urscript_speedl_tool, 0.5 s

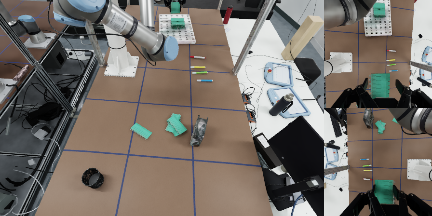R 91 495 1101, 12 99 4, -99 12 8, 60. L 98 488 1194, 11 99 -6, 99 -11 -8, 88. Camera 1004, 1 82 58, 100 -1 0

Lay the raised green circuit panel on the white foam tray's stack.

speedl(in_tool([0.001, 0.000, 0.001, 0.00, 0.00, 0.00]), a=5) # right
rq_move(178) # right
speedl(in_tool([-0.008, -0.003, 0.011, 0.00, 0.00, -0.04]), a=5) # left
rq_move(45) # left
